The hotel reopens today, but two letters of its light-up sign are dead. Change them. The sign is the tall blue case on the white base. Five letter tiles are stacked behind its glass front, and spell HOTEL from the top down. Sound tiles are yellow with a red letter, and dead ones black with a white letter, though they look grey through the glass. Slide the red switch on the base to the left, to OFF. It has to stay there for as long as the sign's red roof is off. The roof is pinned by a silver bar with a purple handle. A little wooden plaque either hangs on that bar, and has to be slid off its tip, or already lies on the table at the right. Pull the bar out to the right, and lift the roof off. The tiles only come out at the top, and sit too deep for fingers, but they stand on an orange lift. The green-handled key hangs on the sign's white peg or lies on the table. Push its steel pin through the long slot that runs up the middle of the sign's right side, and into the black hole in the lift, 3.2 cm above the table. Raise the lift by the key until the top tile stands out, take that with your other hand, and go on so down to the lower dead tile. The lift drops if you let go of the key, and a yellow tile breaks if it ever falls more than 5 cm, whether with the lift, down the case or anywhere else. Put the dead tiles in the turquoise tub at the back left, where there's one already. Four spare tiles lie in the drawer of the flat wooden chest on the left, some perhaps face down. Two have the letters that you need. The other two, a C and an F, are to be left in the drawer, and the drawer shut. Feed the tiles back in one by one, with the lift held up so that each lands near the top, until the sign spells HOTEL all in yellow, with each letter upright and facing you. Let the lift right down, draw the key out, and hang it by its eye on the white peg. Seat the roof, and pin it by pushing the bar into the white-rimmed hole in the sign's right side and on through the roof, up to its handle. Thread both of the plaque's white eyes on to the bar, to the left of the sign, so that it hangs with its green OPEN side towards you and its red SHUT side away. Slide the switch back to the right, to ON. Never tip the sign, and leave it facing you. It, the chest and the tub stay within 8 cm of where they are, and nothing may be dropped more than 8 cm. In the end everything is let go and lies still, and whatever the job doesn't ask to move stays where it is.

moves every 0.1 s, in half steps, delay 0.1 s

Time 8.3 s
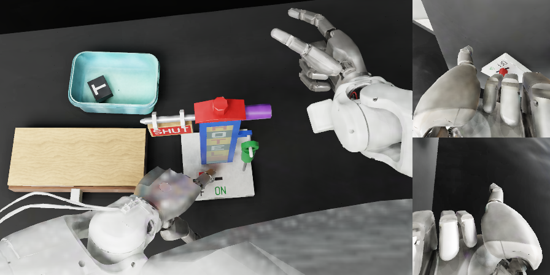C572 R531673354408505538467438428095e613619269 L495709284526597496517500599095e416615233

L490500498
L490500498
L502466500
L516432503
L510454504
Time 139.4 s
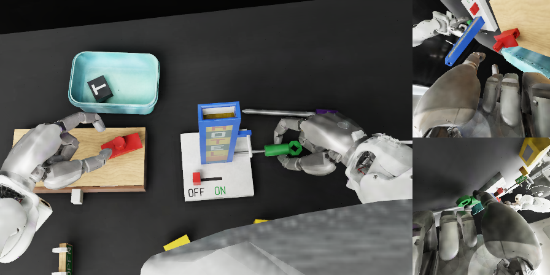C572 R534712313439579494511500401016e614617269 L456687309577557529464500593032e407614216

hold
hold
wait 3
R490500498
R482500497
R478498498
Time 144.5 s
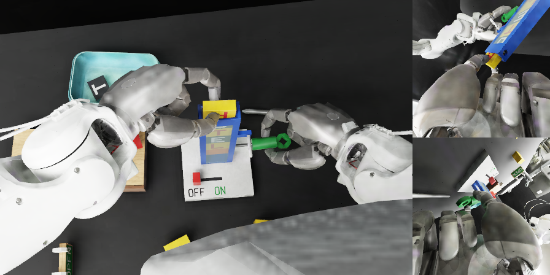C572 R527699313439579494511500401016e616610271 L504647310573568507490500600013e409603229

L500450500
L500470502
L498492502
hold
hold
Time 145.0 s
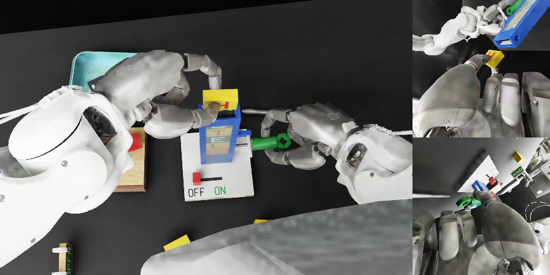C572 R527699313439579494511500401016e616610271 L503640311573568507490500600013e408602227

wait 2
L501502496e500504498
L502508488500498498500e498516487
L500518478499496496500e496530475
L497526471499492496500e496540463
L492528466499490496500e496546453
L486530461499488496500e496546442
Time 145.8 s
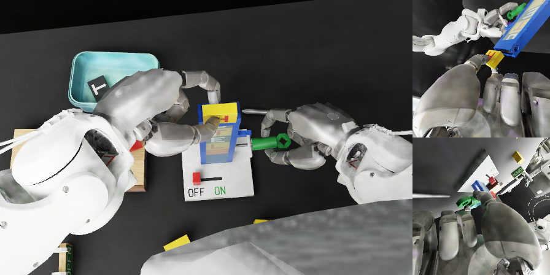C572 R527699313439579494511500401016e616610271 L503644305575566511486500599013e407608220

L479532458498484498500e495540436
L473532457498484502500e495532432
L470530460497484504500e497524435
L472526463497486504500e498516441
L473520469499488504500e499508449
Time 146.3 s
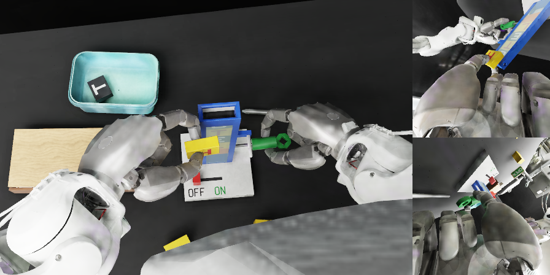C572 R527699313439579494511500401016e616610271 L496651295572567521472500596013e406616206

L480514476499492504500e499504461
L489508484e500502478
L495504493e500500490
hold
hold
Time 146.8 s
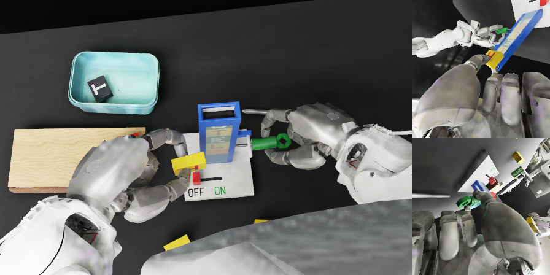C572 R527699313439579494511500401016e616610271 L493653291570568523469500595013e407618199

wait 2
L501504504502496500500e504508499
L502512514505492497500e515528494
L502522525510486491500e531552487
L499536530510478488500e547572474
L489554531509468485500e564584458
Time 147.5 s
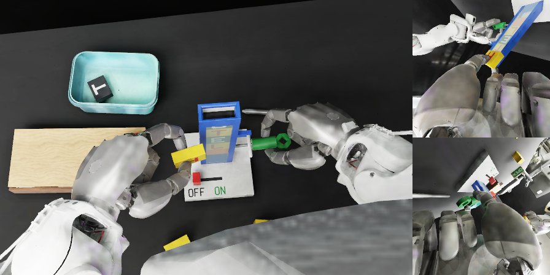C572 R527699313439579494511500401016e616610271 L493657297569563535459495591013e414627194

L474574522506460487500e581586441
L457596503502454490500e594578423
L443616478497452493500e603562408
L435626452490452498500e606542404
L437626428485454504500e601522408
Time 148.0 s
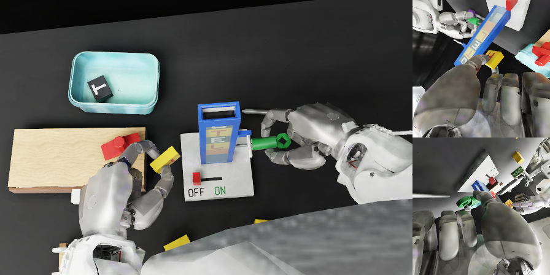C572 R527699313439579494511500401016e616610271 L479684295552559561425497566013e435643177

L445614418485462506500e589506420
L461590422485472506500e569498439
L478554450489484504500e541496464
L491520480496494501500e516498487
L498502498
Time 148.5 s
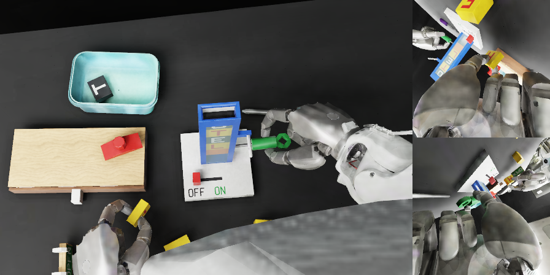C572 R527699313439579494511500401016e616610271 L470703280535568564413499549013e451645162

hold
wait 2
L498512498
L499524496498504500500
L498528498498506500500
L498518500
